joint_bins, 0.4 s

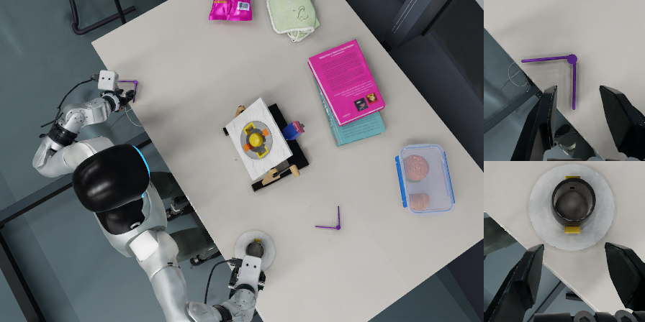R joints -28 -119 82 -13 66 -20 30, 163 -292 57, 36 36 -86, 69 -72 -1, 56. L joints 40 26 54 -41 -97 49 41, 124 356 50, 58 40 -71, 71 -67 21, 39. Camera 157 -260 1229, 12 20 -97, 85 -53 0

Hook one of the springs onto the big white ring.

127 147 120 130 124 145 117 99 112 131 115 146 148 126 118 55
